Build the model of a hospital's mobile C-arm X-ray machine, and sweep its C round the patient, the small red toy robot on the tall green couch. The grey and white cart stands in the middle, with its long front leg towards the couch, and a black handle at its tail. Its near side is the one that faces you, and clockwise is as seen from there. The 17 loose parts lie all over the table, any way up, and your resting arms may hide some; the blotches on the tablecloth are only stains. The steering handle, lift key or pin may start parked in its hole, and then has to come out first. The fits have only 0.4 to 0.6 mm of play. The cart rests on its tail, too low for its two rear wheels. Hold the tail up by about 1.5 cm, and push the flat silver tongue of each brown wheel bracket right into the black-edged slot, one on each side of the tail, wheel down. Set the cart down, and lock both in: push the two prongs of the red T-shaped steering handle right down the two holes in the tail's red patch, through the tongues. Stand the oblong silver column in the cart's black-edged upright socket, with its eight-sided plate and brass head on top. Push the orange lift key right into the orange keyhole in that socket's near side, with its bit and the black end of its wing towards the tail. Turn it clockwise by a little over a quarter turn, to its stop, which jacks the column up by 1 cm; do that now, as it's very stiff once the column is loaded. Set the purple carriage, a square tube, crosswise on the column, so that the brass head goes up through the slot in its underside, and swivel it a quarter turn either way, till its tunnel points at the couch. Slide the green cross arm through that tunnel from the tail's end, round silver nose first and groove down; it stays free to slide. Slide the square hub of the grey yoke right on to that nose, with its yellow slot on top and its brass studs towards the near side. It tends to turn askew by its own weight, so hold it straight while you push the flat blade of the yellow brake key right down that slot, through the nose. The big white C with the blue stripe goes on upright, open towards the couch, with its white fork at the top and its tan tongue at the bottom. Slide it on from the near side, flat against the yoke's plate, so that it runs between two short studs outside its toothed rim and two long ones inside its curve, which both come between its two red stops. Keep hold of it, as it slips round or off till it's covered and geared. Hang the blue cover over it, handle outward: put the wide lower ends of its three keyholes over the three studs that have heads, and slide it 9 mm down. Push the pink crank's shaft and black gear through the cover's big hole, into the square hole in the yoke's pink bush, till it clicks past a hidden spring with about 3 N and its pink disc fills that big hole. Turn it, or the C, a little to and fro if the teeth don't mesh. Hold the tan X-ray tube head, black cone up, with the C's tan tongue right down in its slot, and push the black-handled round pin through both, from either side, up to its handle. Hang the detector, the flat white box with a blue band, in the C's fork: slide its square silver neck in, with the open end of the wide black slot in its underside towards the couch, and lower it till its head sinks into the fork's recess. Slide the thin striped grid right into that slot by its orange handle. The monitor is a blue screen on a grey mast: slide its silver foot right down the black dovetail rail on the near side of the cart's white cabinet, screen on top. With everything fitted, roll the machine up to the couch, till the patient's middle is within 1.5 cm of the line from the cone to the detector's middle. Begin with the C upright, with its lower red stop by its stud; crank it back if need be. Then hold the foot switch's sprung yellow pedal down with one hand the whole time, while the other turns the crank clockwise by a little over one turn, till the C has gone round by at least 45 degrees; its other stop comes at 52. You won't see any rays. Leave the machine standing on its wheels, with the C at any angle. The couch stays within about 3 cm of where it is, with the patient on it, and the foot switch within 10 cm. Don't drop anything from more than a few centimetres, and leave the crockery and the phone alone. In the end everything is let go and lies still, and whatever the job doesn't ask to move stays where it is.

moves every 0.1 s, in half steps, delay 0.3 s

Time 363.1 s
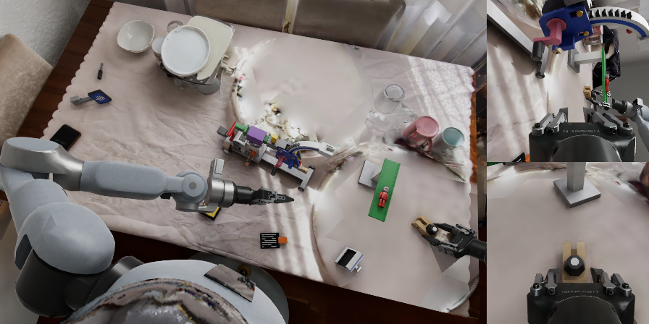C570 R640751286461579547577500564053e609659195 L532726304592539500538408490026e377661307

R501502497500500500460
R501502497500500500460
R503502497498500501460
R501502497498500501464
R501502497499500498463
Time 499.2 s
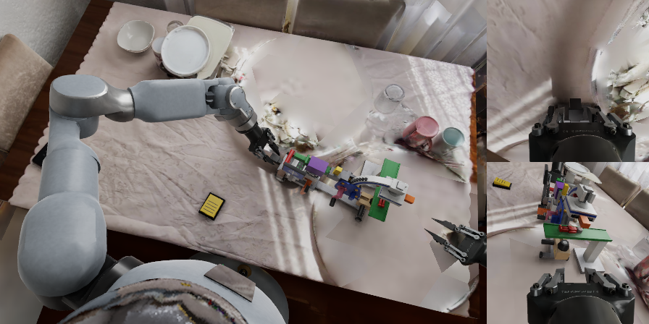C570 R622717285447557563558470576032e612633175 L524746342553580470549500587039e407646334

R496492502500504504500 L499496498
R492484501501506506500 L496492500
R483464501499510512500 L487482506
R475446502497516517500 L481472511
R465436505497520523500 L471458509
R459432505496522526500 L461450502499502503500
R460450503495520524500 L453454484499502507487
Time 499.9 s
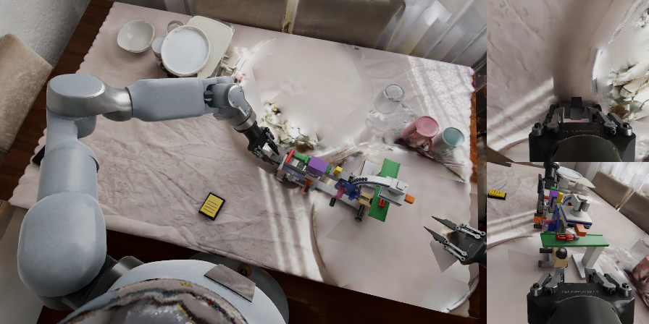C570 R619710286447553567566477571032e611630172 L522743343553580470549500587039e405644334

R462462504497518523500 L451460469500502509487
R470478500497514519500 L459472466499504507490
R472490497497512517500 L456482460500504509491
R472492501497514517500 L450490452499504512493
R470492500495514518500 L444490444497504512495
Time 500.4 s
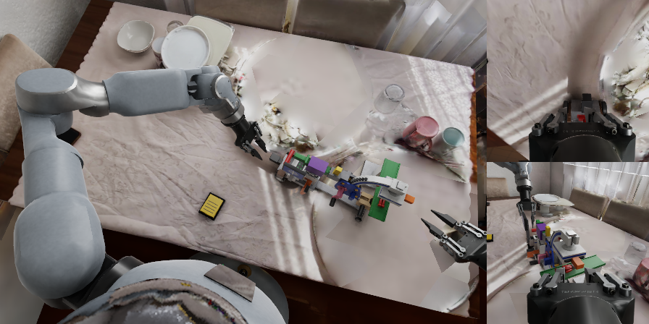C570 R610698288450543575581494558032e608623164 L511733340548582469550504587027e395637332

R479496498497508512500 L468492464499504507500
R482498499497510512500 L467496466499504507489
R479498503497514517500 L453500458499502512490
R469498499497514517500 L441500447498502514493
R481502497498510510500 L468498462499504507500
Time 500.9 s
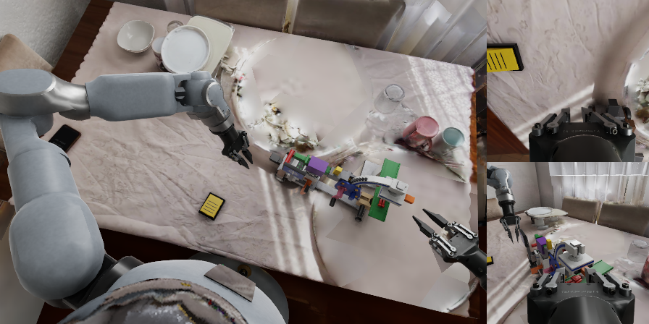C570 R605695289453538580587507548032e607620161 L501732331540586467551509585017e388634329

R479502498497508512500 L468500464499504507490
R478502501497514517500 L453504458499502512490
R470504500496516519500 L441506447499502513500
R479504498497508512500 L467504465499502507500
R479504498497508512500 L467506465499504507500
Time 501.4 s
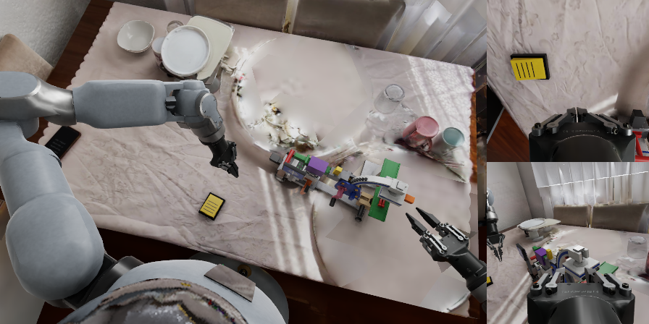C570 R599694290457533584590520538032e606617159 L489732321531589466551515585000e383631326

R479506503496514515500 L453514458499504512500
R467510499496514519500 L442516445498502514500
R478506499499508512500 L467510465497502508500e492484497
R478510499497512512500 L471518465499502507500e498486501
R473512503496518521500 L461528462500502509500
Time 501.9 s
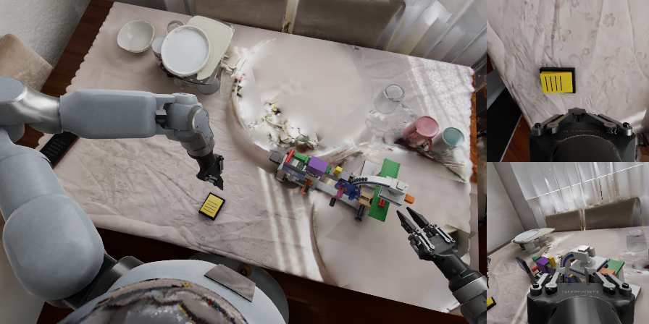C570 R593695291462529588590533527032e605616158 L477735311521591465551520584000e378629322

R467512499496512519500 L465524461497502508500
R465518500496514519500 L479524472498502505500
R463520506496522526500 L486528478
R449530503494522531500 L489524481
R449532503494522531500 L497516488e514492511
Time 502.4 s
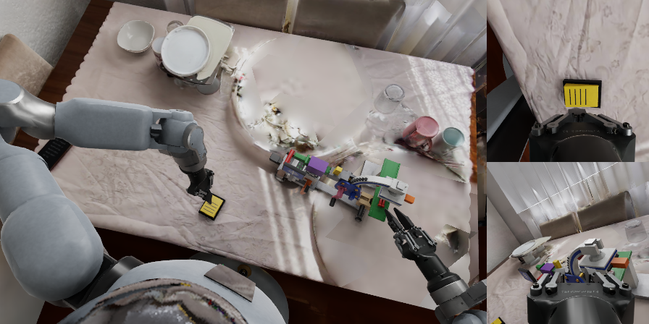C570 R588697292470526592587547515032e605616159 L471740304516592464550523583000e377628322

R451538502495522528500 L501506497e515486513
R449544503495522528500 L498502501
R451552502494522531500
R451560504494522531500
R455568502494520527500
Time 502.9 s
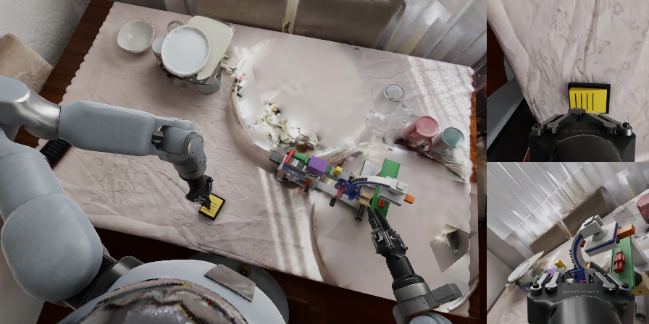C570 R579704294483524596575566497032e607621162 L470744301515592464551524583000e379627323

R461566502496516521500e493578514
R471562500497514517500e486572504 Le509488509
R488536499498508510500 Le511486510
R491528500497506508500
R496528502499508507500
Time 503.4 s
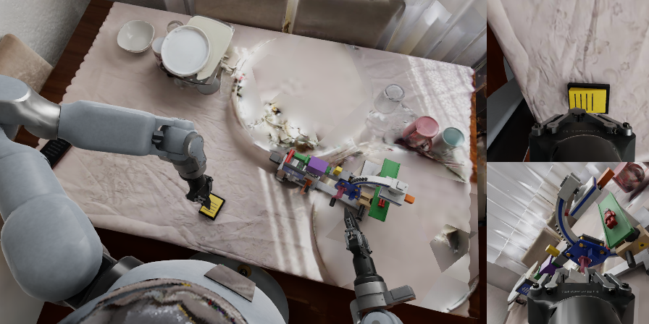C570 R568720295495524597555582482032e608638168 L470744301515592464551524583000e379627323

R489532500499506507500
R491528500498504505500
R493522499498504505500e488526492
R495520498498504505500e486524489 Le508488508
R499514498 Le510486509
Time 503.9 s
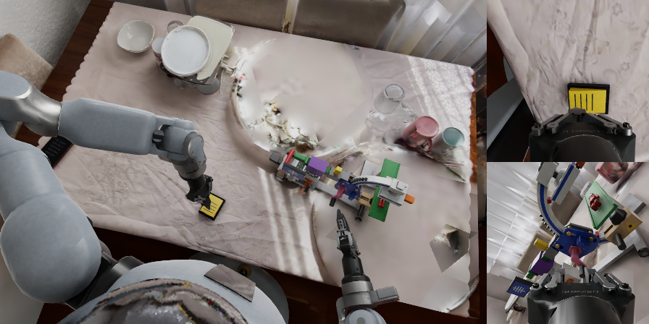C570 R566726296499525597548585479032e606646169 L470744301515592464551524583000e380625324

R500510500
R498512501499502503500
R496516502499504503500
R498514501e486522489
R500508500e488514488
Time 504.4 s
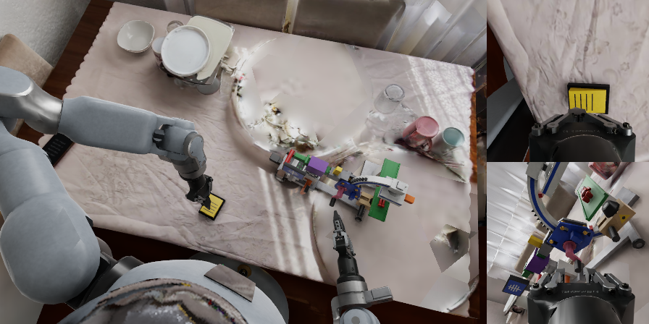C570 R564730295500526597545586477032e604650168 L470744301515592464551524583000e381623325

R504504498
hold
hold
hold
R500504504
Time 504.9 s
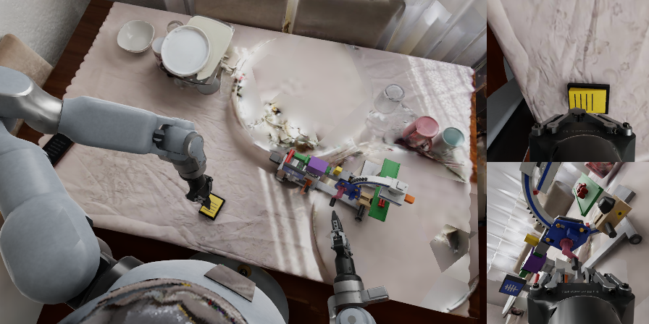C570 R564731296501526597544586476032e603653167 L470744301515592464551524583000e381623325

R500506511
R500502511
R501500513
R500502515501500502500e488516492
R501502517e485520491
R504504514
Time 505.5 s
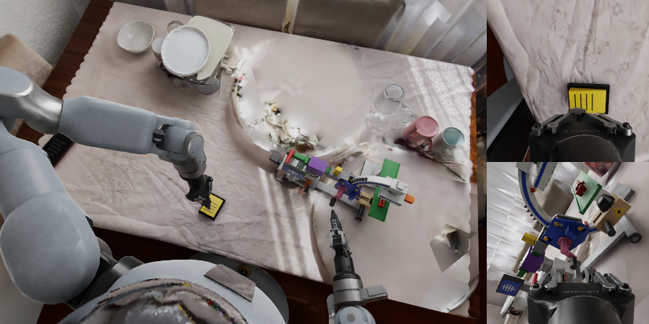C570 R564732297501527596544586476032e602655167 L470744301515592464551524583000e381623325

R501506513
R500504511
R502502514
R503500516e487516495
R502500519e486518493
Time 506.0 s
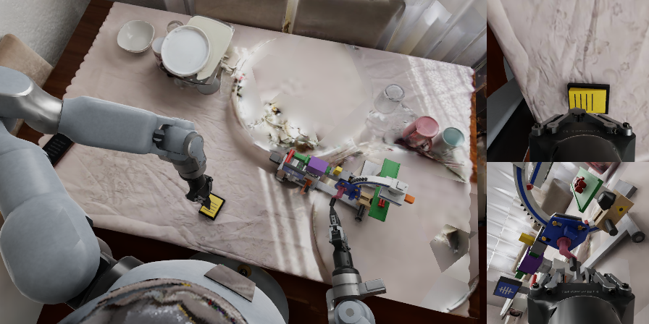C570 R563734300501527596543587476032e600658167 L470744301515592464551524583000e381623325

R502504514
R500504509
R500502511
R502502514
R504500518
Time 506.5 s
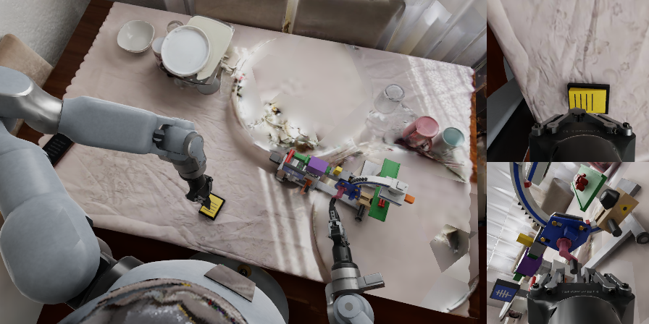C570 R563735303501527596543587476032e598662167 L470744301515592464551524583000e381623325

R503500516e487516495
R502498514e486516493
R501502508
R502502504
hold
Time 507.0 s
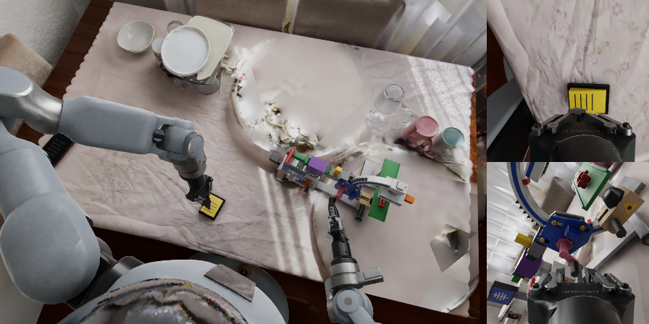C570 R564735307501526597544587476032e597664167 L470744301515592464551524583000e381623325

R501498502500500500468
R501498502500500500468
R501498502500500500479
R501498502500500500488
R501498502500500500488
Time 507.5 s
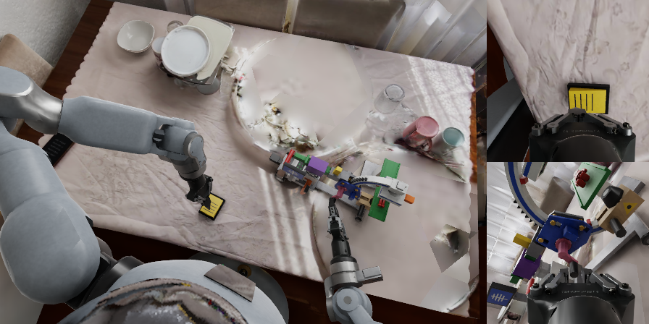C570 R564736307501527596544587476013e596665167 L470744301515592464551524583000e381623325

R501498502500500500488
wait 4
R504500498
R507502497
R511502495
R513502494
R512500497
R508500499
R505500498
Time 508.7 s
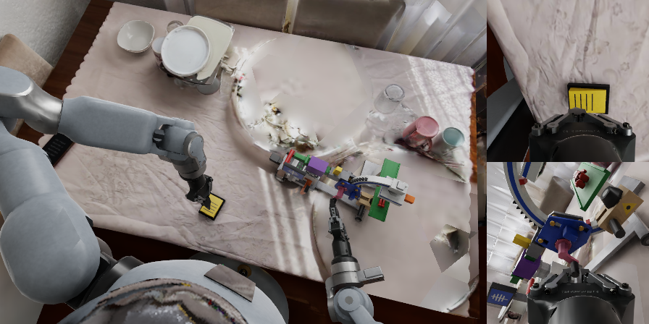C570 R564735307500527596543587476013e596664167 L470744301515592464551524583000e381623325

R505500498
R505500498
R506500499
R506500499
R504500500
R504500498
R504500498
R504500500
R504500500
R504500500
R504500500
R504500500
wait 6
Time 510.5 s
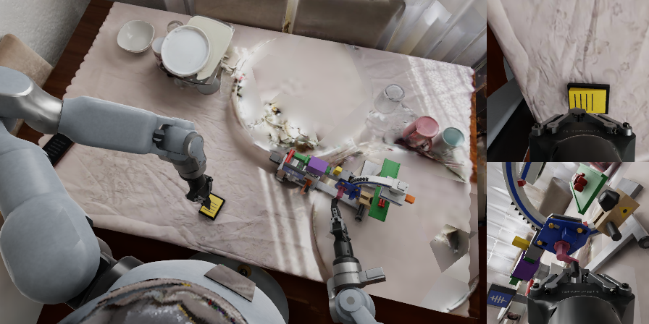C570 R565735306500527596543587476013e596664167 L470744301515592464551524583000e382624325

L499504498
L499508498
L497512497499500503500
L497514497
L497512499
L497510497
L498508496
L498508496e510492509
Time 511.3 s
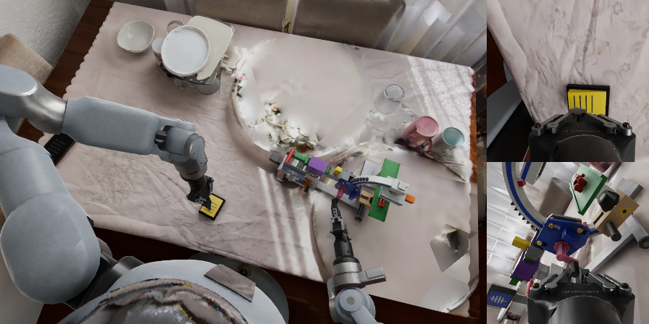C570 R565735306500527596543587476013e596664167 L469746301514592464551525583000e383624326

L499508498e512490508
L499506503
L498508501
L498508501
L496508502
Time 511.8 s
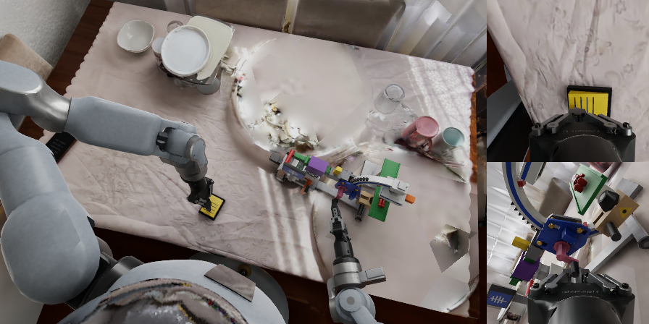C570 R565735306500527596543587476013e596664167 L470748300514592463551525582000e384623328

L496508502
L496510502
L496510502
L496510502
L500500500
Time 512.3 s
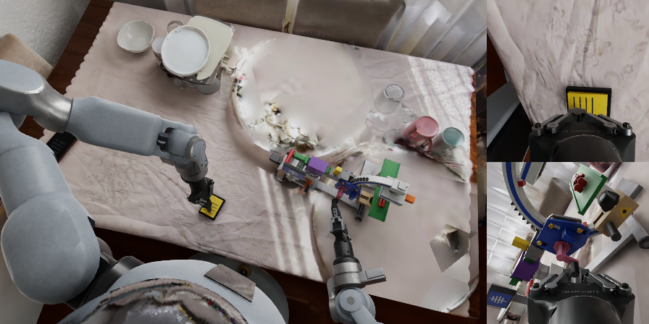C570 R565735306501527596544587476013e596664167 L470749300515592463551525582000e385624328

hold
hold
hold
hold
hold
L500502500
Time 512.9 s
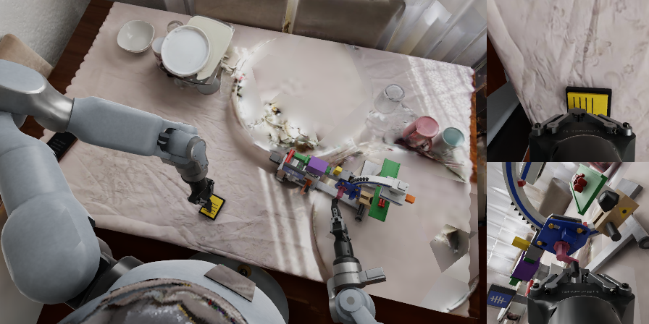C570 R565735306501527596544587476013e596664167 L470749300514592463551525583000e385624328

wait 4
R495500502
R489498505
R486498504
R483496506
R479494507
R477490508e487514495
R481490506e486512493
R483488506
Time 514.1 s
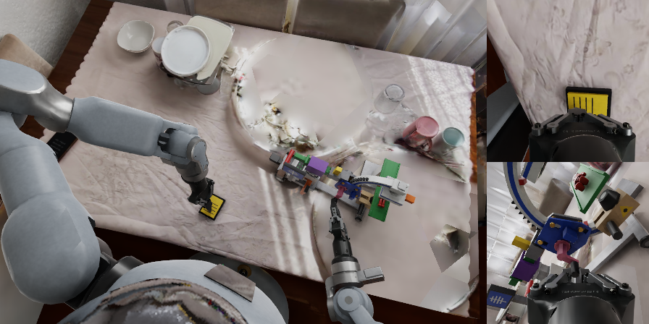C570 R564735307502527596544586475013e596665167 L470749300514592463551525583000e385624328

R481486506
R478482510
R480482509
R482480508
R484476507
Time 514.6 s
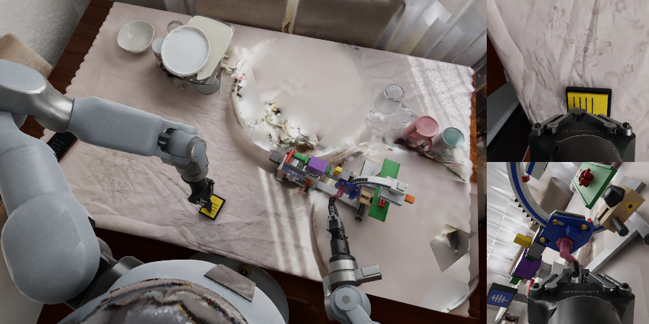C570 R563735308502528596544586474013e594666166 L470749300514592463551525583000e385624328

R484472507e492504492
R488476508e490506491
R492478508
R496478506
R495474504
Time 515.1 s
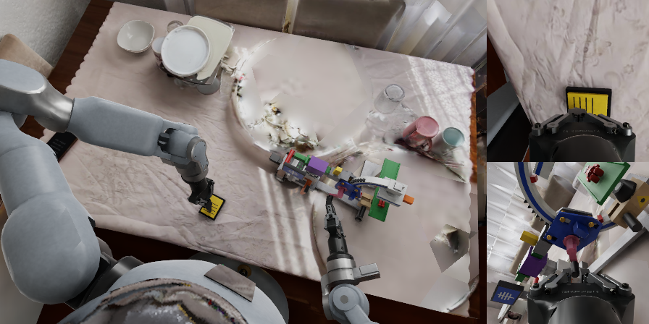C570 R560732308501528596543586474013e594666165 L470749300514592463551525583000e385624328

R497480503
R501484502
R503484501
R503482501
R502488499e493500490
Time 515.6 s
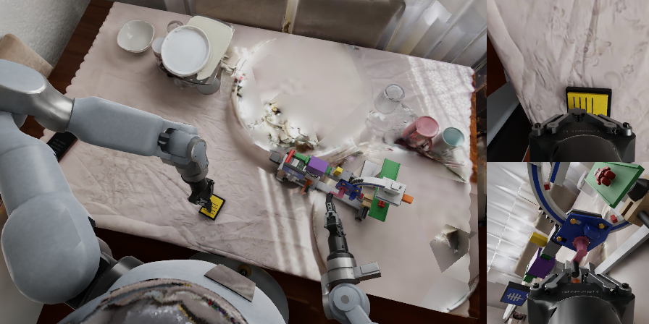C570 R560728309500527596543587475013e594665164 L470749300514592463551525583000e385624328

R504488498e492498488
R505490498
R507488497
R503492497
R505494496
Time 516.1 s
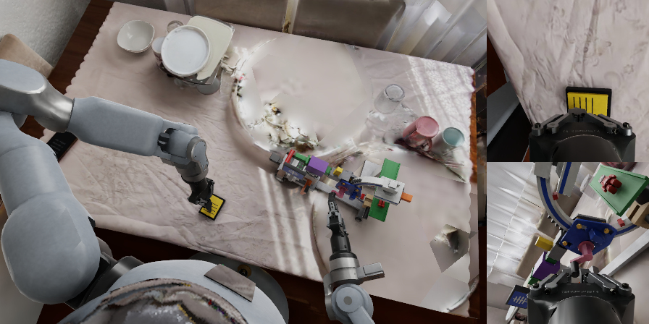C570 R561725309501526596544587476013e594664163 L470749300514592463551525583000e385624328

R506494495
R508494494
R505496496
R505498496
R508498494
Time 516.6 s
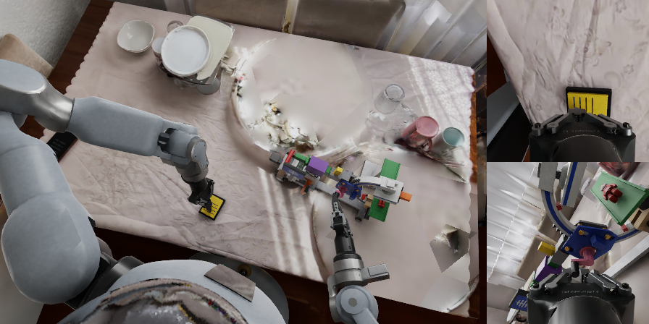C570 R563723308501526596544587476013e595662162 L470749300514592463551525583000e385624328

R510498493
R505500496
R505502496
R508502494
R510504493e496496491
